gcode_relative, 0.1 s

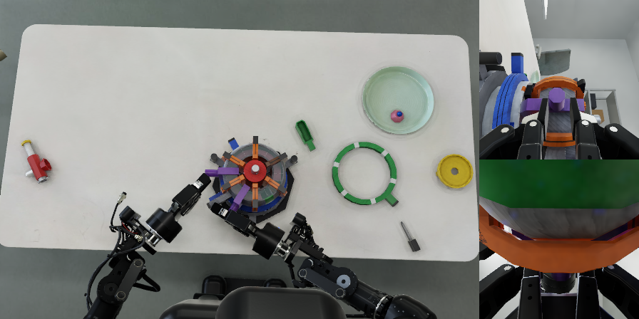R 284 89 130, 48 88 0, 1 0 -100, 34. L 349 123 131, 79 -62 0, 1 1 100, 25. Camera 140 29 1358, 21 1 -98, 5 -100 0

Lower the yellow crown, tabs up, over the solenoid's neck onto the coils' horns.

T1 G91 G1 X-4.7 Y-7.5 Z0.2 A0.0 B0.0 C0.0 S35.9
T2 G91 G1 X-6.4 Y5.1 Z0.3 A0.0 B0.0 C0.0 S24.7
